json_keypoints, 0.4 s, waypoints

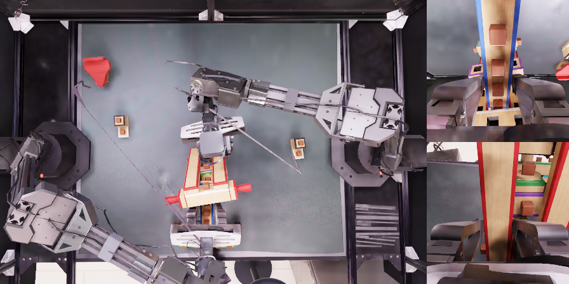R -15 -20 152, -77 -17 -61, -17 98 -7, 31. L -105 10 195, 71 0 -70, 1 100 1, 31. Camera 0 -1 846, 4 -1 -100, -1 -100 1
{"right": {"points": [78.0, 0.5, 225.4, -10.8, -45.1, 154.0, -19.2, 4.9, 150.6]}, "left": {"points": [-190.5, 10.7, 279.0, -104.7, 35.7, 195.0, -105.4, -15.4, 194.5]}}

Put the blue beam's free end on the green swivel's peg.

{"right": {"points": [78.6, 1.0, 225.0, -12.9, -29.3, 152.8, -16.2, -9.6, 151.5]}, "left": {"points": [-186.6, 7.7, 279.7, -101.4, 18.3, 195.3, -101.5, -1.7, 195.2]}}
